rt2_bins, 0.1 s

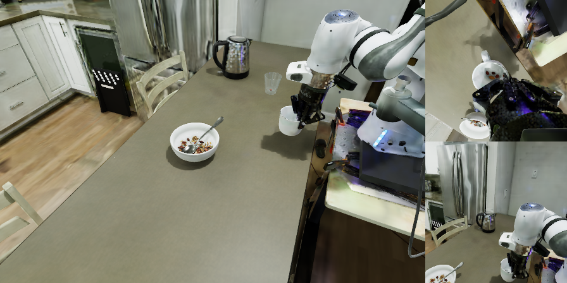R 273 199 106, 6 -8 -100, -78 62 -9, 6. Camera 264 915 620, 31 -68 -67, -91 -41 0

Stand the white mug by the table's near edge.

0 128 128 121 128 128 127 255
